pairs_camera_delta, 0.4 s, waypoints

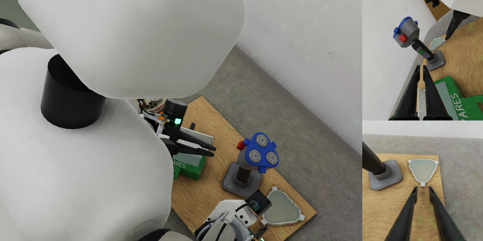R 147 196 816, 62 -4 78, 61 65 -45, 21. L 55 59 845, 95 29 6, -30 93 22, 0. Camera 819, 0 -56 -83

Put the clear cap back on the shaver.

R: position x=+9 y=+2 z=+12 rotation rx=-0.3 ry=+0.1 rz=-0.5 grip=+1 | L: position x=+0 y=+0 z=+0 rotation rx=+0.0 ry=+0.0 rz=+0.1
